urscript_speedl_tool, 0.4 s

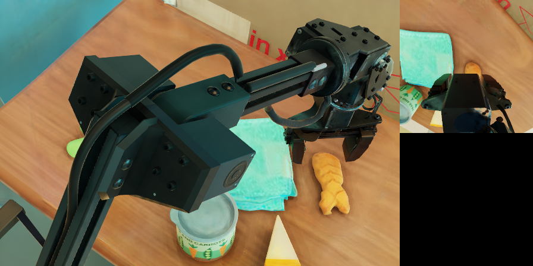R 136 557 356, -5 100 -2, 99 5 10, 51. Camera 606, 0 83 56, 100 0 0

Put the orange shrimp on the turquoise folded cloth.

speedl(in_tool([0.001, 0.003, 0.001, -0.02, 0.00, 0.01]), a=5)
rq_move(0)
